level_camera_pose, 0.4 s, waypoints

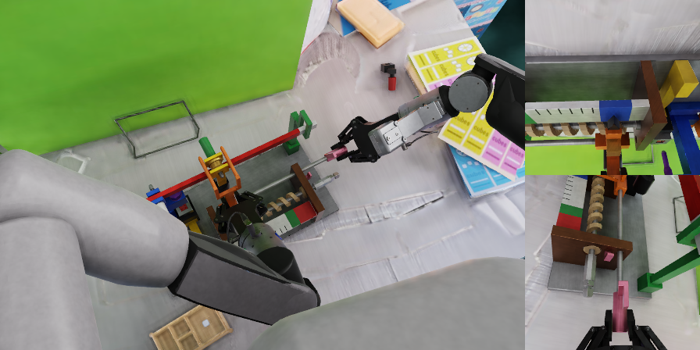R 151 854 354, -73 67 -14, -45 -32 83, 16. L -55 804 240, -34 68 65, -89 0 -46, 16. Camera 928, 0 94 34, 100 0 0
R538714338427567486455468583016 L486701310466568565411500454016

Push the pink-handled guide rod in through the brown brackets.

R536714338427567486455468583000 L486701310466568565411500454000
